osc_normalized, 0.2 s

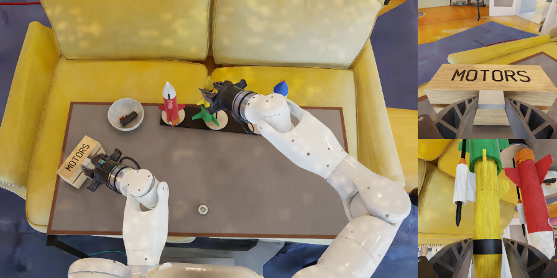R 612 18 446, 59 61 -53, -71 70 2, 30. L 398 385 298, 41 77 -49, 88 -47 0, 26. Camera -14 3 1459, 41 0 -91, 5 -100 2

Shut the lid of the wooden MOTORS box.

[0.000, 0.000, 0.000, 0.000, 0.000, 0.000, 1.00, 0.001, -0.002, 0.003, 0.000, 0.000, 0.000, 0.41]
